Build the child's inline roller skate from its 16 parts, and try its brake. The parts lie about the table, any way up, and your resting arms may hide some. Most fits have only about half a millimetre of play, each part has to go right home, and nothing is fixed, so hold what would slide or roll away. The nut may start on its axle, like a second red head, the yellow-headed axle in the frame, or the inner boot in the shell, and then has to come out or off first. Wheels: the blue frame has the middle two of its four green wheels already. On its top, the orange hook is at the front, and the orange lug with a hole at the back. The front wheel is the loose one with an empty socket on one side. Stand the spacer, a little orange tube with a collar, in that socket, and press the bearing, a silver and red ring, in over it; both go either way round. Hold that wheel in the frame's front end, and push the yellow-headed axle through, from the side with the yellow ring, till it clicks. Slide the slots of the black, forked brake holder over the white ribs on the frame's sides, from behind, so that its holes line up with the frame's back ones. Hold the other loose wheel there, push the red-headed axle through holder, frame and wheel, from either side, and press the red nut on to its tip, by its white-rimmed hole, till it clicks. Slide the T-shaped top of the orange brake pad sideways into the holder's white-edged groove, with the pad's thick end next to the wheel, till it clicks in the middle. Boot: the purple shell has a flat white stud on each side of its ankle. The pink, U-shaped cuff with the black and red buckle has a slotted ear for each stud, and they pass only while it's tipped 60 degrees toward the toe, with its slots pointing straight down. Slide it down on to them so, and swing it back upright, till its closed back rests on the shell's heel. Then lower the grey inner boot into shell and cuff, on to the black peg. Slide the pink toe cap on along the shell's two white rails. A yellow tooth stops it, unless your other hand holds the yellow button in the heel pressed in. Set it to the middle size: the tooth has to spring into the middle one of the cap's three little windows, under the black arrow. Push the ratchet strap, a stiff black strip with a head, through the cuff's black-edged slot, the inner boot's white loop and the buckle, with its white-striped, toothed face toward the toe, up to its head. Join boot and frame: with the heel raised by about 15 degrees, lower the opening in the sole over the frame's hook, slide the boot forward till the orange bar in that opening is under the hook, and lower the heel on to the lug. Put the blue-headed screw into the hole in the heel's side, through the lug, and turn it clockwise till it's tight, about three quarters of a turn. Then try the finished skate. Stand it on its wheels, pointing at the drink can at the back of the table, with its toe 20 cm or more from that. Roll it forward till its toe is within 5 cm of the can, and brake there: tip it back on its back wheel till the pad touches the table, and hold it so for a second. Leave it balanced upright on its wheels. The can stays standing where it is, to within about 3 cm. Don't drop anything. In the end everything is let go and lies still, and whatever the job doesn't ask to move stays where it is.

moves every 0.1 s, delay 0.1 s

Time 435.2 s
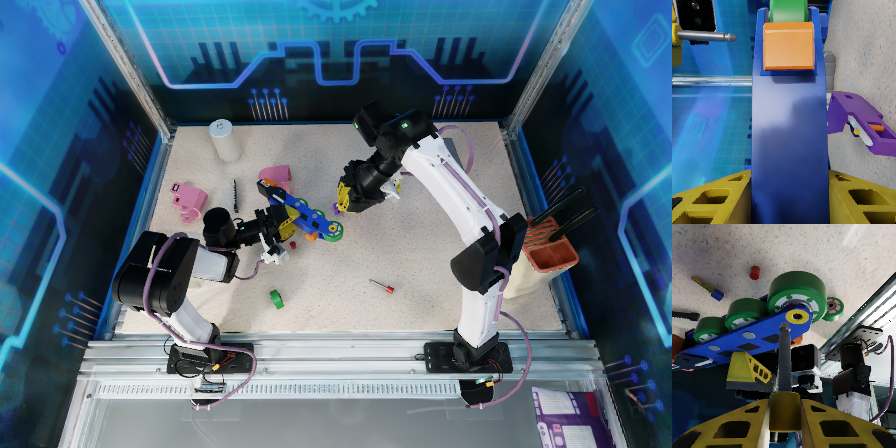C561 R502680360444582487530505405014 L478702367592503538498600497033

R485498493493497506490
R489500494494498505490
R490504495495498504490
R490508496495498504490
R490511496496498504490
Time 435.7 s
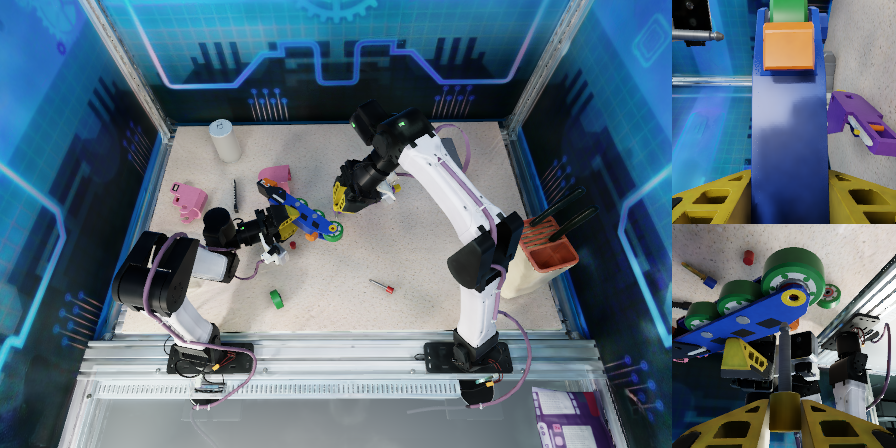C561 R500678359442580484531503405014 L478702367592503538498600497033

R490513496496498504490
R490512496497498504490
R489506497499498505490
R489502497499498506490
R490499497500498506490
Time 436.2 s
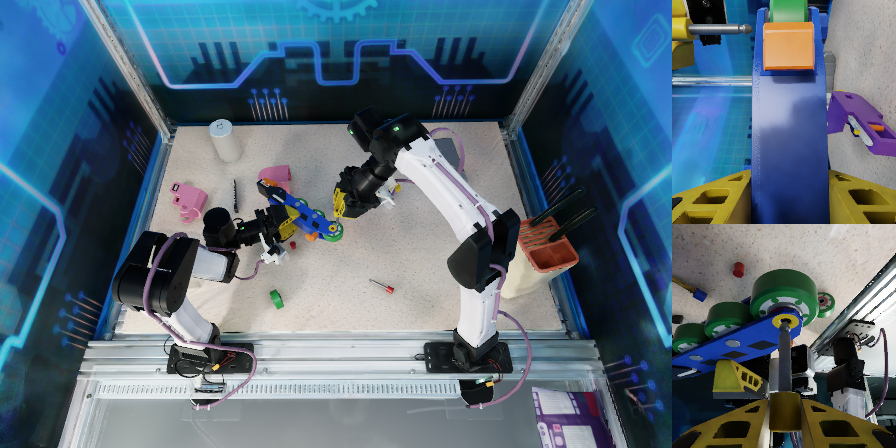C561 R501684359444581481531499405014 L478702367592503538498600497033

R491497497499498506490
R491496496499498506490
R492496496499498506490
R491496496499498506490
R493496496499498505490
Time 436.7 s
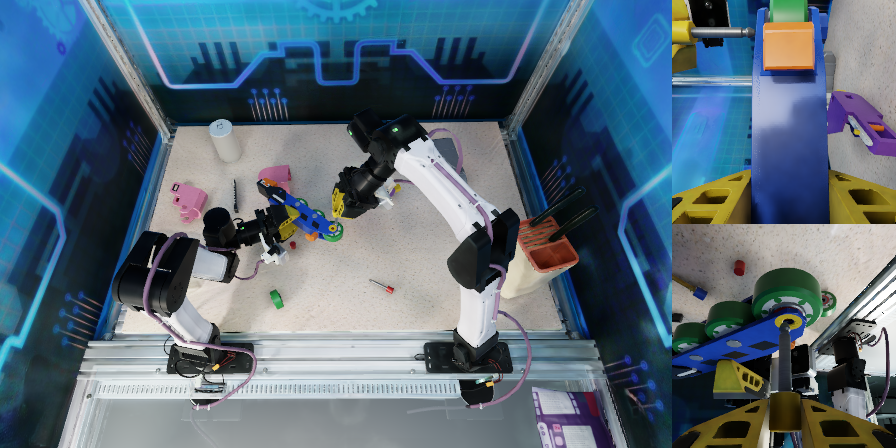C561 R500684359443580480531499405014 L478702367592503538498600497033

R495496497500499503490
R497496497
R499498498
R501498499
R502499500
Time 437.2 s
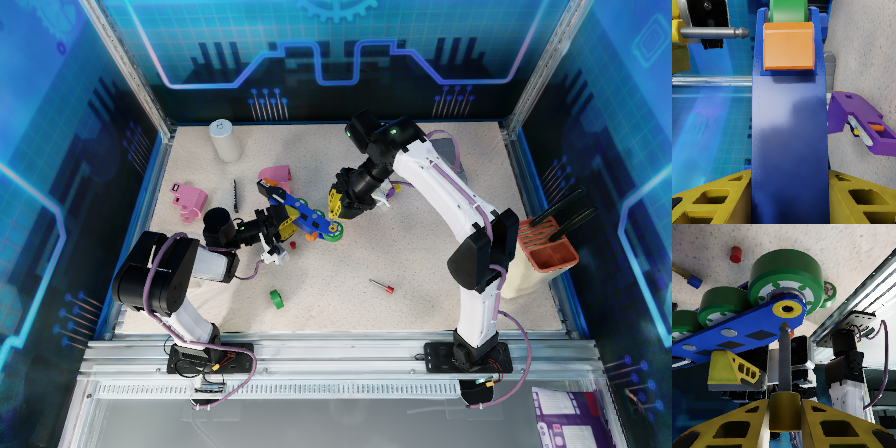C561 R498684358440578479533500405014 L478702367592503538498600497033

hold
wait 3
R501503501
R500505501499500498490
R500507501
R499508501499500497490
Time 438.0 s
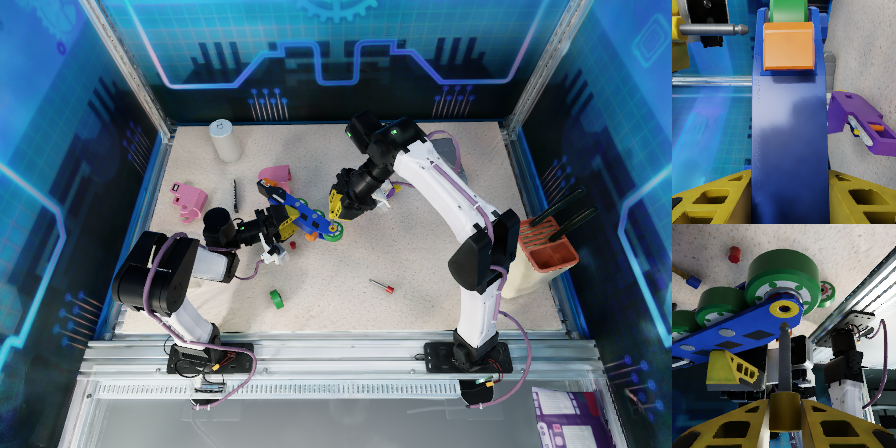C561 R498684357441578479533499405014 L478702367592503538498600497033

R499510502499500497490
R499512502499500497490
R499513503499500497490
R499514503
R499514503
R499515503
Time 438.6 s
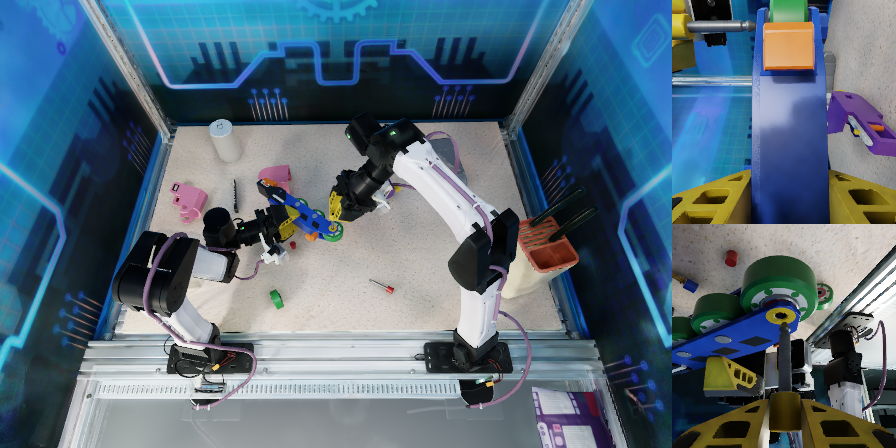C561 R498685357441578478532498405014 L478702367592503538498600497033

R499515502
R499513502
R499510501
R498507502
R498504502
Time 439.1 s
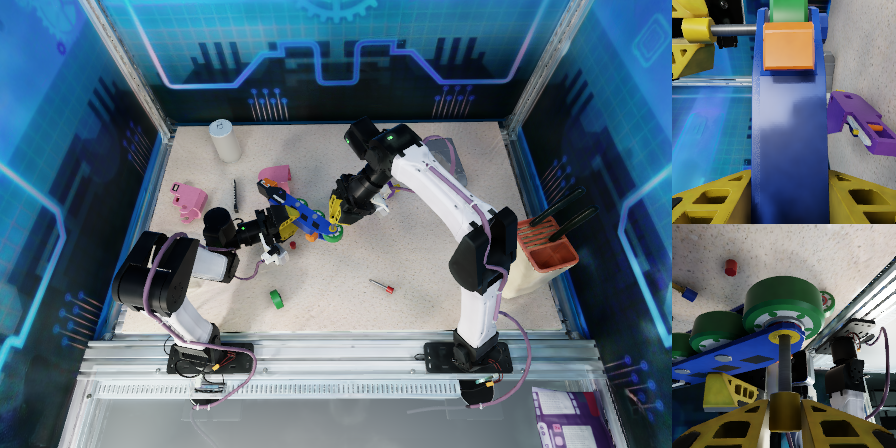C561 R498689357442578478532497405014 L478703367593503538498600497033

R498504501
R499504501
R499504501
R499504501
R499503501
R500503501
R500503501
R500502501
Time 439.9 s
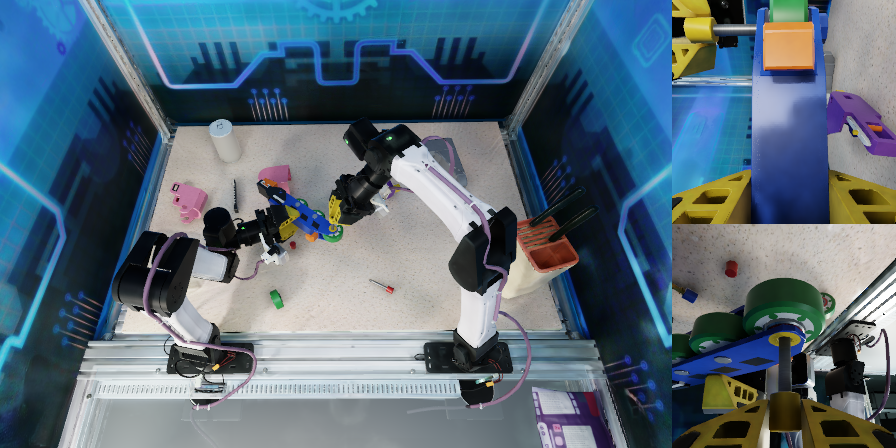C561 R498689357442579478532498405014 L478703367593503538498600497033

R499502501
R500502501
R499502501
R499502501
R500502501
R500502501
R500502501
R500502501
R499507500
R499512500
R499516499
R499516499
R499511500
R499508500
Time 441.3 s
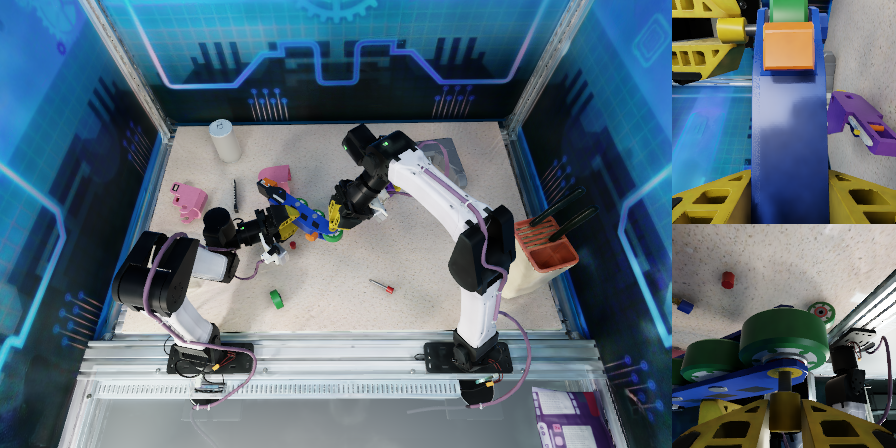C561 R498695357443579477533496406014 L478702367592503538498600497033

R499505500
R499506499
R499504499
R499505498
R499506498 L500497499
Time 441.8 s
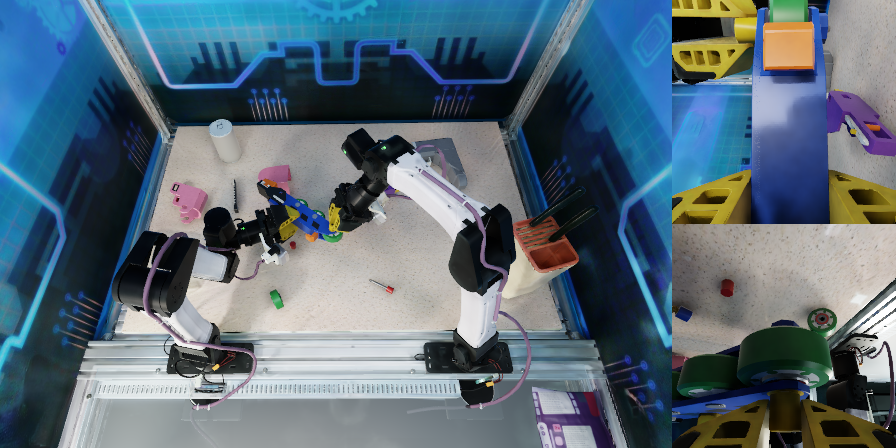C561 R498698357443579477532496405014 L478703367592504538498600496033

R499508498 L500497499
R499507498 L500497500
R499507498 L500496500
R499506499 L500496500
R500506499 L500496500
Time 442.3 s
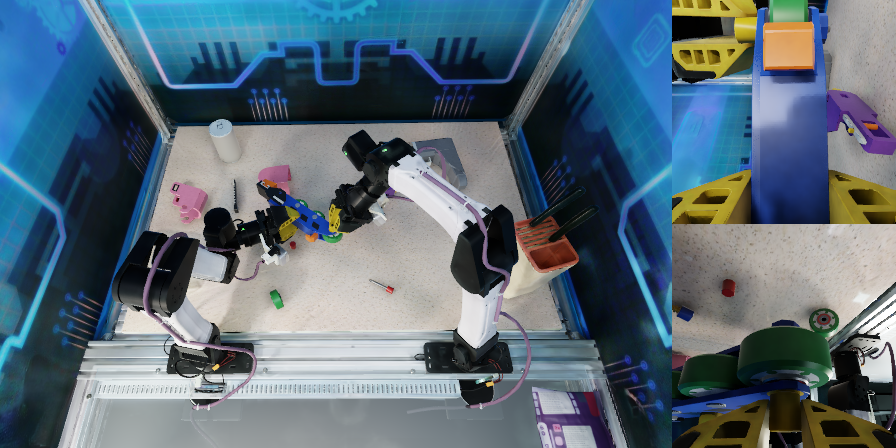C561 R498698357443579478532497405014 L477704367592504538497600496033

R500506498 L500496500
R500506498 L500496500
R500506498 L500496500
R500506498 L500496500
R500506499 L500496500
R500506498 L500496500
R500506498 L500496500
R500506498 L500496500
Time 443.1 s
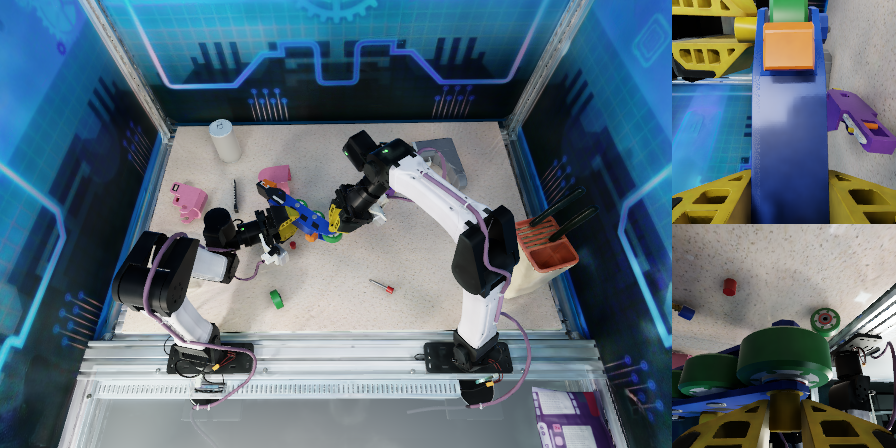C561 R498698357442579479532498405014 L477704367592504539497600496033

R500506498 L501497500
R500506498 L501497500
R500507498 L500497500
R500507498 L500497500
R500507498 L500497500
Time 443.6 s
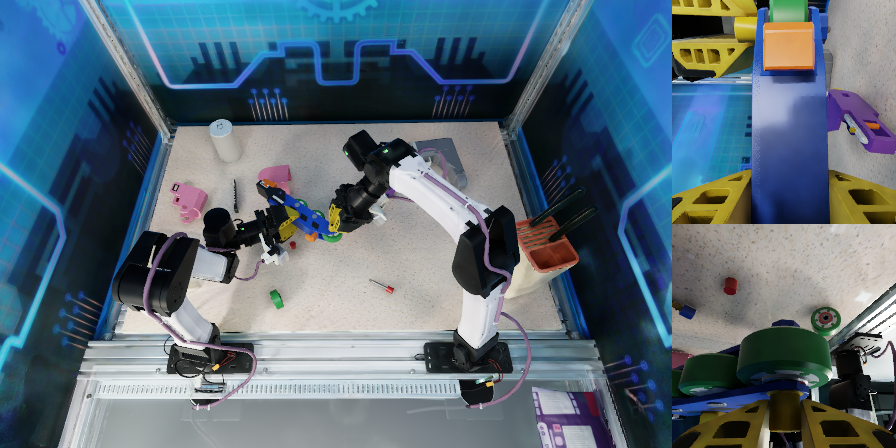C561 R498698357442579479531498405014 L477703367592503539498600496033

R500507498 L500498500
R500508498 L500498500
R500508498 L501498500
R500508498
R500508498
R500508498
R500508498
R500503499500499500533
R500499500500500500533
R500498500500500500524
L500505500
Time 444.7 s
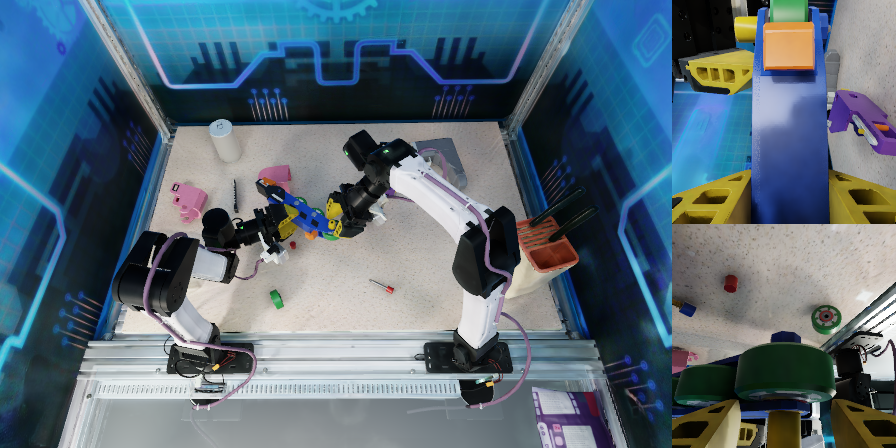C561 R497697357441578479531498405045 L477701367592501539500600496033

R505493502 L500506500
R510487503 L500506499
R514480505 L500505500
R517475506 L500507499
R519476506 L499510499498500502490
R520478503 L499510499497499502490
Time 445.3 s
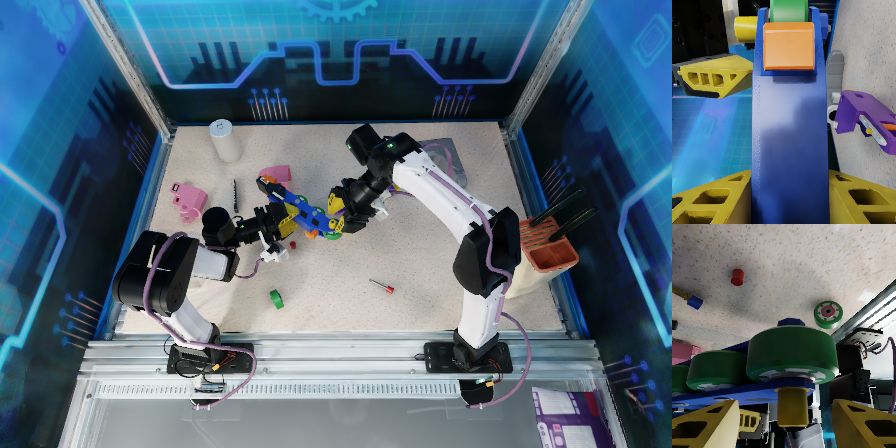C561 R499693359441578481531501405045 L478700367593500538500600500033

R515486499 L499510499496499502490
R511491497 L499510499495499501490
R508494497 L499509499495499501490
R506494498 L499507499496499500490
R505493499 L499506499496499500490
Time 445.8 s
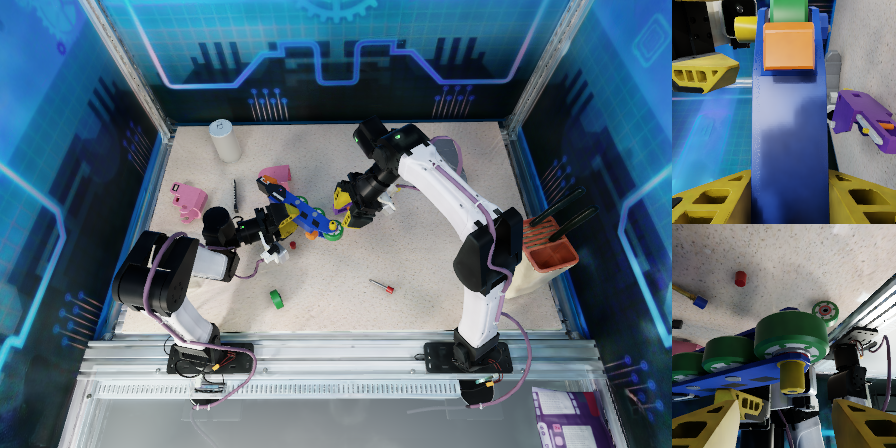C561 R502690360442579480532500405045 L478701367593501538499600500033

R505492500 L499505499
R504493500 L499505499
R503496499 L499503500
R501499497
R500499498
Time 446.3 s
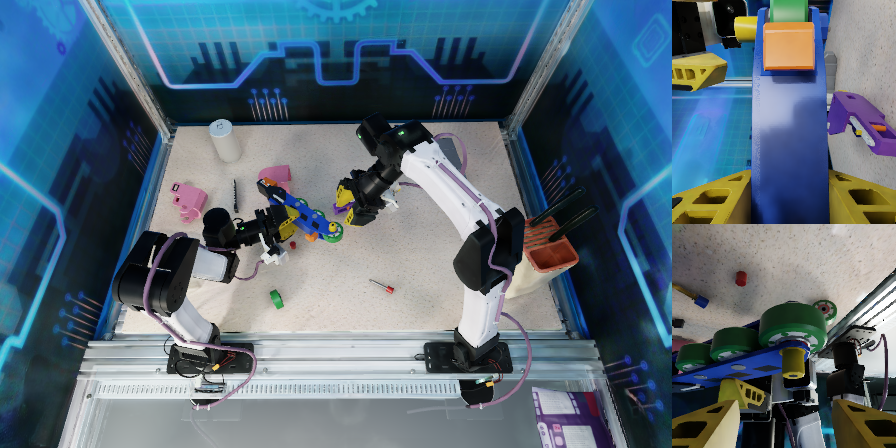C561 R503688360442579480532500405045 L478702367593502538499600498033

hold
hold
hold
hold
hold
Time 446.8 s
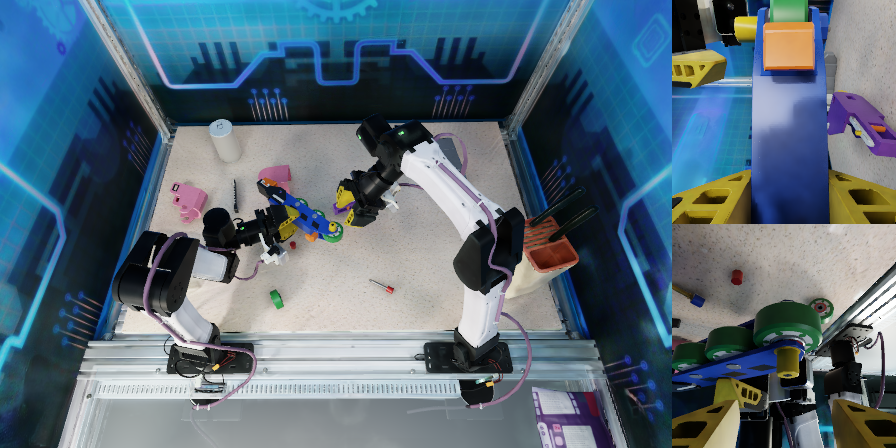C561 R503688359442578479532499405045 L478702367593502538499600497033

R497490492504499501500 L498501511500496500490
R495479484507498501500 L495502522501492500490
R492465472512496503500 L493489533501489500490
R492451462517495504500 L493474540501486500490
R493441454521494505500 L493455540503487499490
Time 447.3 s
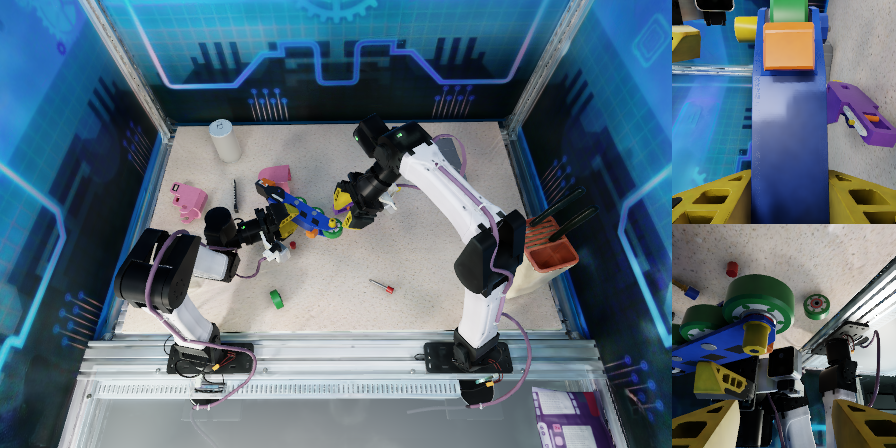C561 R501685355441578479536502407045 L477704371590504543498600494033

R495440453523494506500 L493445535504487499490
R496447456523494506500 L494446526503490499490
R495452459523493506500 L494454521502492500490
R493459465524492505500 L496470514500495500490
R492463469525490506500 L497481509500497500490
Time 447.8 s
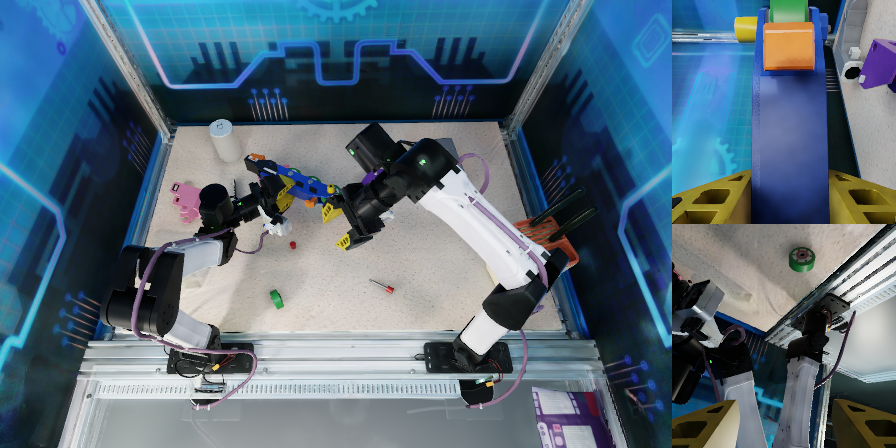C561 R497665335437577488548526416045 L475689381584503554499600496033

R489470475525489505500 L498486506
R486475480525488505500 L499483505504499499490
R481479486526486505500 L499479504506499499490
R478484489527485505500 L499478504507500499490
R473491494527484504500 L499482502506500499490
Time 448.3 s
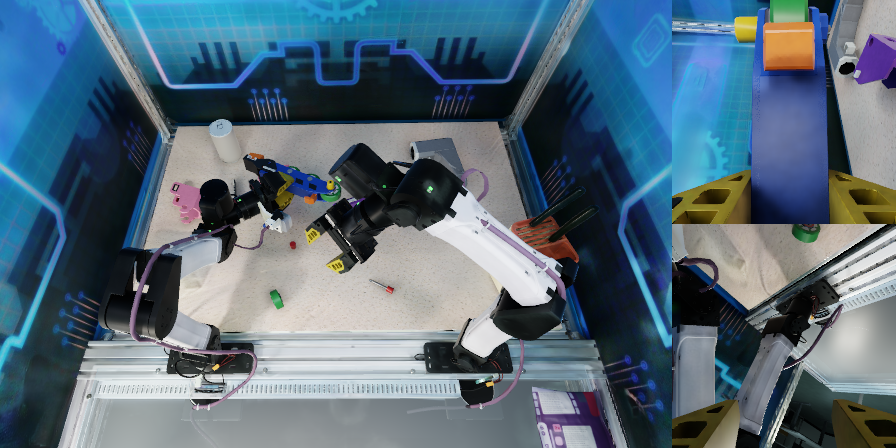C561 R492658321437577491563544435045 L475688382583505556499600492033

R468497497527484503500 L499489501504500499490
R463504500527484502500 L499496500
R462507501527483502500
R461510502527483502500
R460511503527483502500
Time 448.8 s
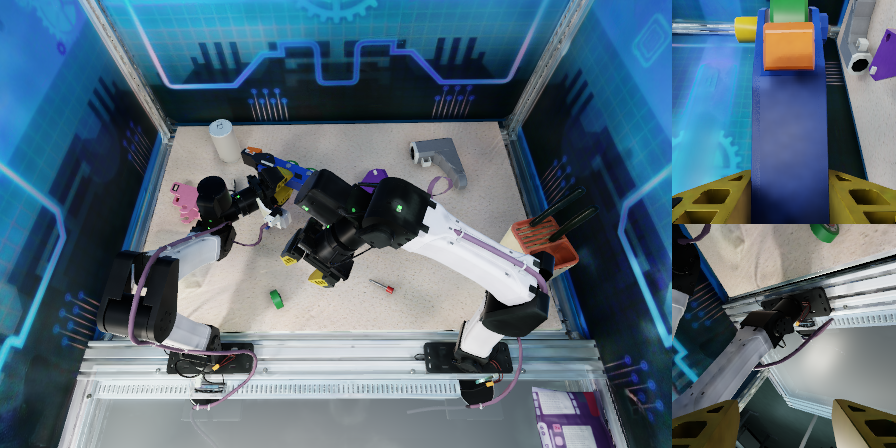C561 R482662315442581492577552464045 L474685383583503556499600496033

R460515503527484501500
R460518503527484500500
R470509506522489502500
R471511508522490502500
R471514508523490502500
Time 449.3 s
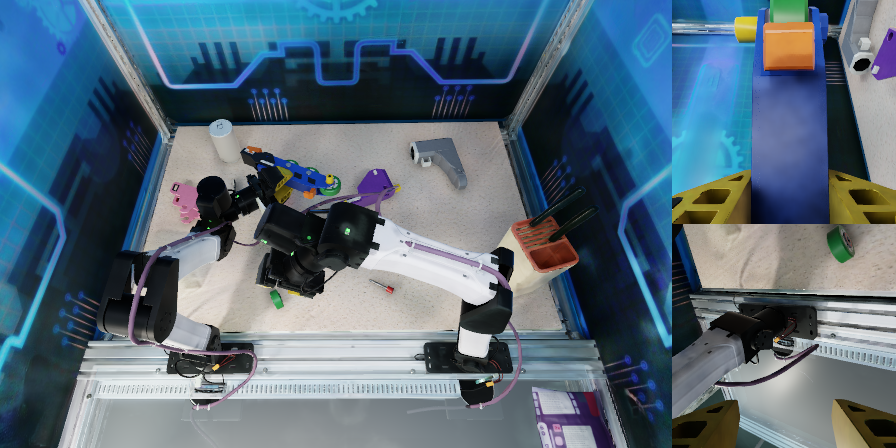C561 R471674312449586497586550495045 L474684383583502556500600497033

R474511507520491502500
R474522507520491499500 L500502500
R475530509521491497500 L500502500
R479526508519493498500 L500502500
R480532508520492496500 L500502500
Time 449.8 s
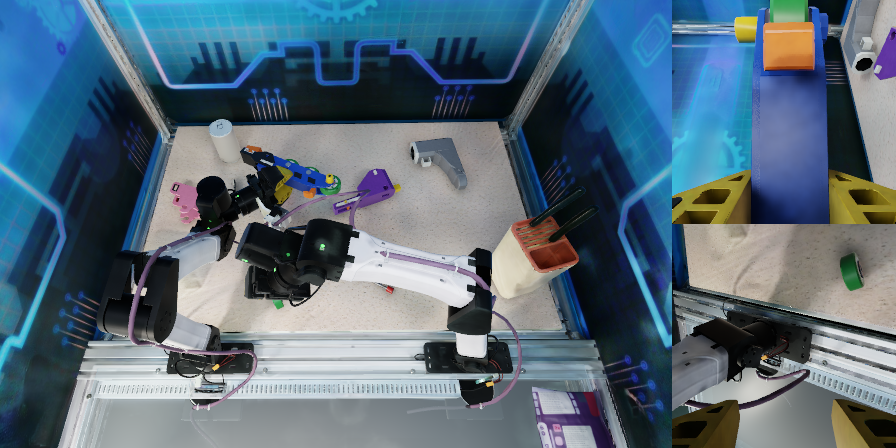C561 R465682311453588504588546514045 L474684383583502556500600497033

R482535510522492495500 L500502500
R484530511520493496500 L500502500
R487535512521494495500 L500502500
R489537515522494494500 L500502500
R490532514521495495500 L500502500
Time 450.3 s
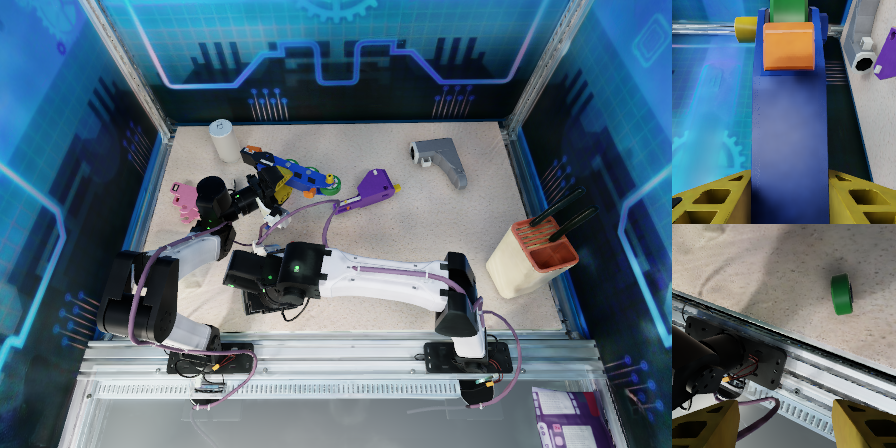C561 R462695311461591514589533530045 L474684383583502556500600497033

R492534515522495494500 L500502500
R495533516521495494500 L500502500
R497529516520496495500 L500502500
R498526516519497496500 L500502500
R498521514518497497500 L500502500
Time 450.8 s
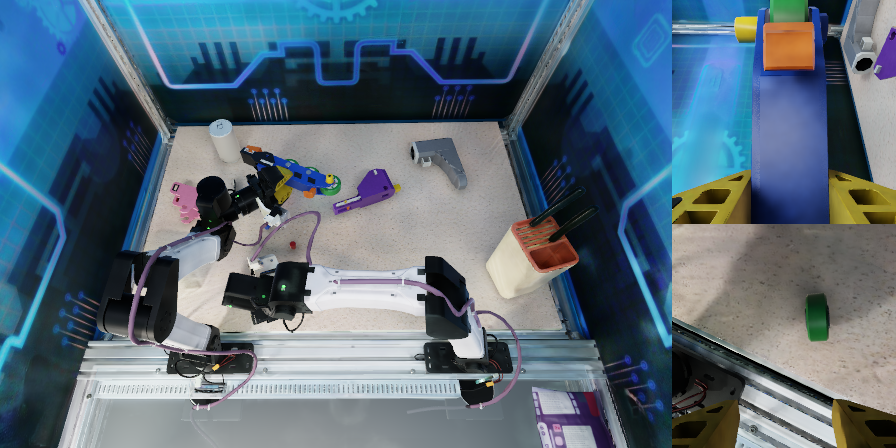C561 R463709314471592526589517542045 L474684383583502556500600497033

R498518512516498498500 L500502500
R498514511515498499500 L500502500
R497511510513499499500 L500502500
R498509510512499499500 L500502500
R498508509512499500500 L500502500
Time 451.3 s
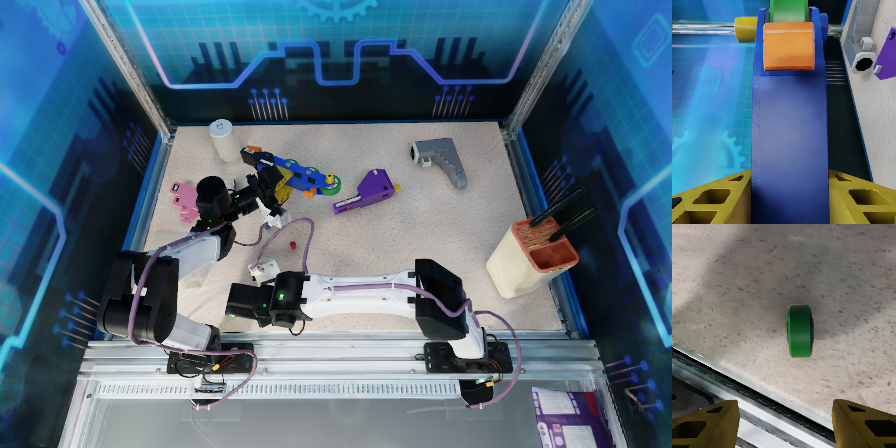C561 R464715317474591533588508546045 L474684383583502556500600497033

R500509509511499499500 L500502500
R501510508511500499500
R500509508511500499500
R499508507511500500500
R499506506510500500500
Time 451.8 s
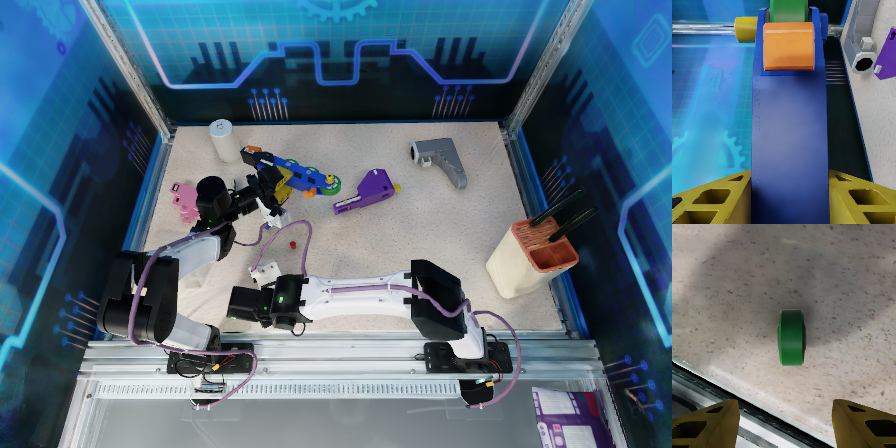C561 R465718318476590537588504548045 L474684383583502556500600497033

R498503505509500501500
R498502505508500501500
R498502505508500501500
R498502505508501501500
R498501505507501501500
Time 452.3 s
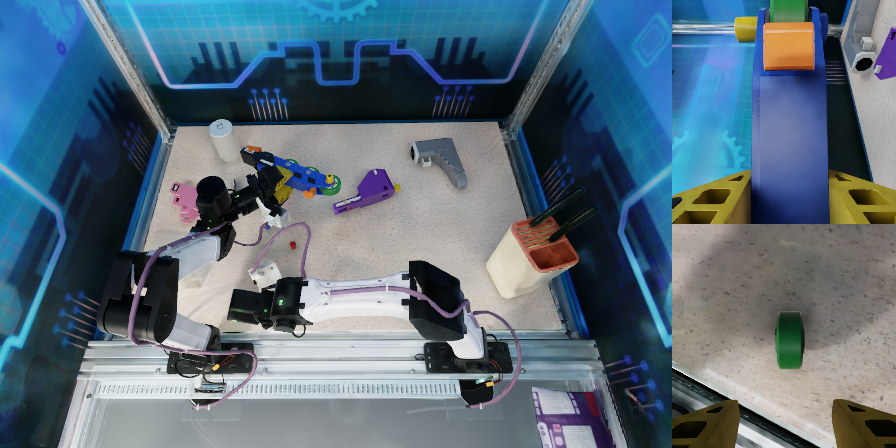C561 R465719318476589539587502549045 L474684383583502556500600497033

R498499505505501501500
R499499504503501501500
R500500503
hold
hold
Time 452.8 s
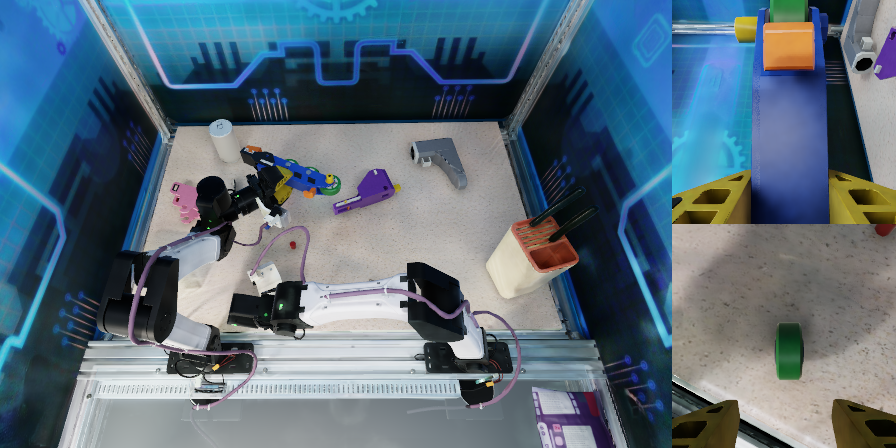C561 R464719319475586544588500548045 L474684383583502556500600497033

hold
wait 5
R500510503499500499491
R498518506499500499491
R497525507499500499494
R496525507
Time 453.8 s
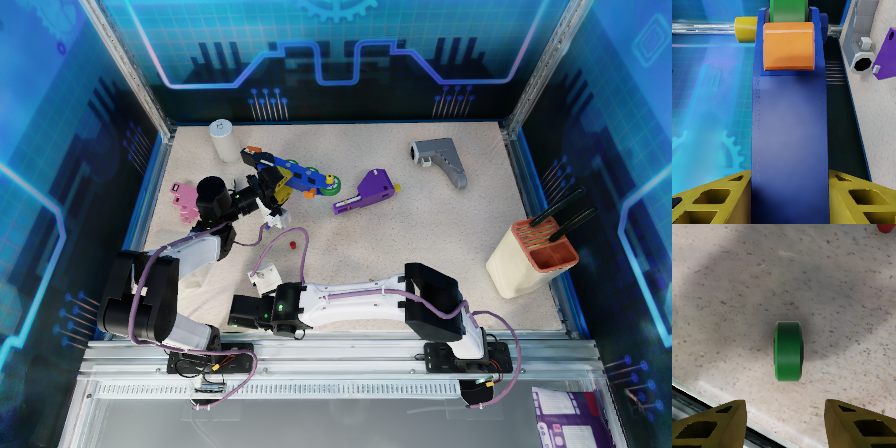C561 R464722319476586544587499549038 L474684383582502556500600497033

R495518507
R493512507
R492509506499500503500
R494509505
R495509505
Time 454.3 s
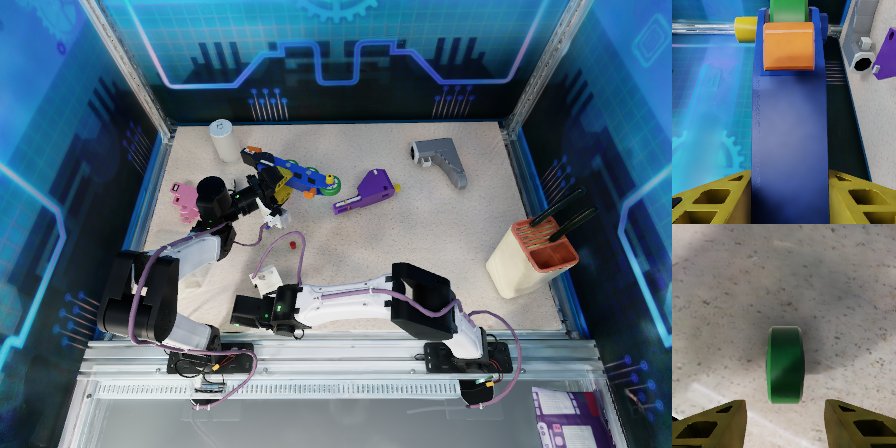C561 R463729322477586545587498548038 L474684383582502556500600497033

R496509504
R495509505
R496509505
R496508504
R497505502
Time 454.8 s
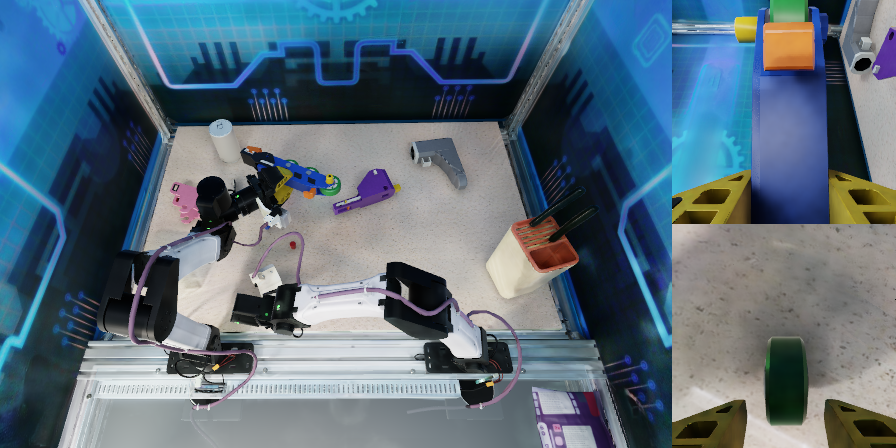C561 R463732324477586545588498548038 L474684383582502556500600497033

R497503501
R498502500
R498502500
R498502500
hold
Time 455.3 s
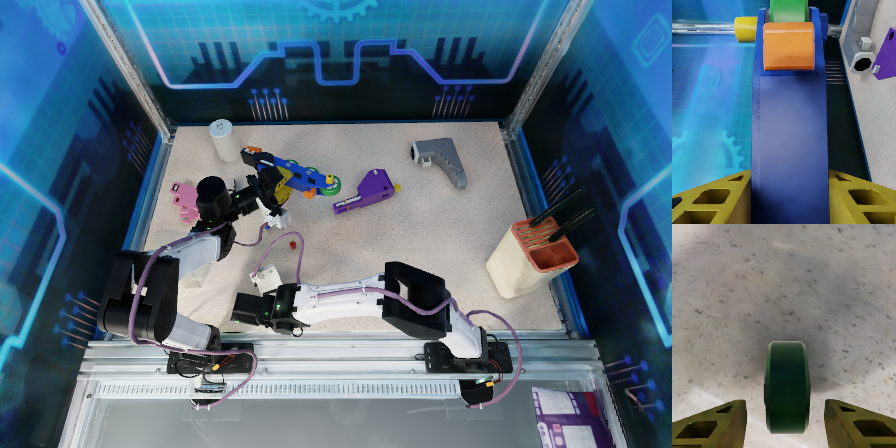C561 R462733324476586545588499548038 L474684383582502556500600497033

hold
hold
hold
hold
hold
